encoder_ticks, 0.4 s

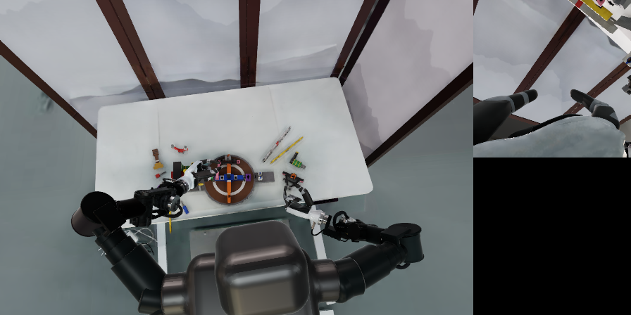R joints 28 -51 -1 88 113 17 -44, 333 -204 115, 98 13 13, -3 81 -59, 36, tips -31 127 185, -37 178 193, -34 130 137, -57 133 135, -75 133 133. L joints -100 39 39 -110 -44 16 -19, 409 70 220, 25 -97 6, 83 18 -52, 26, tips 47 129 181, 54 170 190, 48 129 136, 70 130 131, 89 132 128. Camera 40 19 1244, 36 -2 -93, -8 -100 -2
2370,1471,2036,3049,3332,2246,1548,36,-31,127,185,-37,178,193,-34,130,137,-57,133,135,-75,133,133,915,2491,2488,796,1545,2233,1827,26,47,129,181,54,170,190,48,129,136,70,130,131,89,132,128

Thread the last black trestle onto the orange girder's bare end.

2260,1539,2135,3030,3416,2215,1543,40,-31,128,185,-36,177,193,-34,130,137,-57,133,135,-75,133,133,915,2491,2488,796,1545,2233,1827,27,47,129,181,54,170,189,48,129,136,69,130,131,89,132,128
